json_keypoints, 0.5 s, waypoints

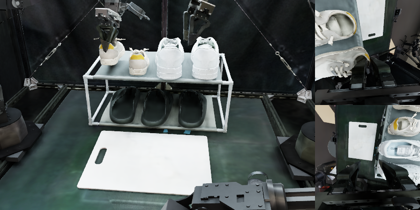R 97 -82 338, -17 34 -93, 98 17 -12, 60. L 167 175 279, -43 3 -90, -90 4 43, 6. Camera -745 -72 582, 88 8 -48, 9 -100 1
{"right": {"points": [117.9, -122.6, 449.5, 58.0, -89.3, 343.0, 136.4, -75.3, 333.6]}, "left": {"points": [218.5, 171.2, 387.2, 154.9, 175.2, 284.6, 178.7, 174.0, 273.2]}}

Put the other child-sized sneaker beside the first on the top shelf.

{"right": {"points": [59.8, -166.4, 433.5, 10.6, -142.1, 319.4, 89.8, -126.5, 317.2]}, "left": {"points": [224.4, 172.1, 362.1, 161.8, 173.2, 259.3, 179.7, 173.1, 250.3]}}
